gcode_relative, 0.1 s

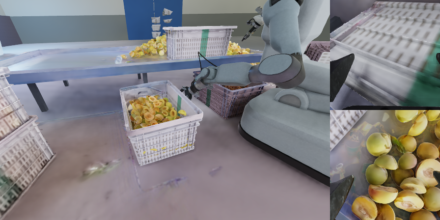R 424 -346 532, 54 10 -84, 26 -96 5, 101. L 375 446 198, 66 21 -72, -73 43 -54, 100. Camera -316 1064 662, 70 -50 -51, -59 -81 -2

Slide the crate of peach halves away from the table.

T2 G91 G1 X-0.4 Y3.6 Z0.6 A0.0 B0.0 C0.0 S101.4
